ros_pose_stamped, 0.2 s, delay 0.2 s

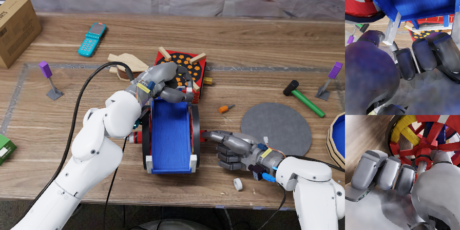R 444 -72 86, 15 99 2, -42 5 91, 28, tips -53 -141 238, -50 -180 238, -21 -141 139, -5 -146 136, 10 -155 126. L 543 -38 154, 9 -66 -75, 99 16 -2, 13, tips -42 152 224, -43 174 224, -19 147 133, 3 148 132, 18 156 121. Camera -6 14 848, 56 0 -83, 1 -100 1
right_pose: {position: {x: 0.4443, y: -0.0717, z: 0.0860}, orientation: {x: -0.098, y: 0.695, z: 0.683, w: 0.205}}
right_gripper: {position: 0.0283}
right_thumb: {thumb_x: -0.0529, thumb_y: -0.1411, thumb_z: 0.2385}
right_index: {index_x: -0.0499, index_y: -0.1797, index_z: 0.2381}
right_middle: {middle_x: -0.0211, middle_y: -0.1413, middle_z: 0.1389}
right_ring: {ring_x: -0.0054, ring_y: -0.1458, ring_z: 0.1358}
right_little: {little_x: 0.0097, little_y: -0.1554, little_z: 0.1259}
left_pose: {position: {x: 0.5428, y: -0.0379, z: 0.1536}, orientation: {x: 0.603, y: 0.715, z: -0.237, w: 0.263}}
left_gripper: {position: 0.0128}
left_thumb: {thumb_x: -0.0418, thumb_y: 0.1519, thumb_z: 0.2237}
left_index: {index_x: -0.0432, index_y: 0.1735, index_z: 0.2235}
left_middle: {middle_x: -0.0188, middle_y: 0.1473, middle_z: 0.1330}
left_ring: {ring_x: 0.0027, ring_y: 0.1479, ring_z: 0.1320}
left_little: {little_x: 0.0184, little_y: 0.1565, little_z: 0.1214}

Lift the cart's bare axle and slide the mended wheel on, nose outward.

right_pose: {position: {x: 0.4439, y: -0.0682, z: 0.0882}, orientation: {x: -0.100, y: 0.691, z: 0.685, w: 0.209}}
right_gripper: {position: 0.0459}
right_thumb: {thumb_x: -0.0571, thumb_y: -0.1327, thumb_z: 0.2400}
right_index: {index_x: -0.0532, index_y: -0.1868, index_z: 0.2395}
right_middle: {middle_x: -0.0212, middle_y: -0.1414, middle_z: 0.1387}
left_pose: {position: {x: 0.5421, y: -0.0387, z: 0.1533}, orientation: {x: 0.603, y: 0.714, z: -0.239, w: 0.262}}
left_gripper: {position: 0.0000}
left_thumb: {thumb_x: -0.0420, thumb_y: 0.1517, thumb_z: 0.2237}
left_index: {index_x: -0.0431, index_y: 0.1732, index_z: 0.2234}
left_middle: {middle_x: -0.0188, middle_y: 0.1474, middle_z: 0.1329}
left_ring: {ring_x: 0.0026, ring_y: 0.1479, ring_z: 0.1319}
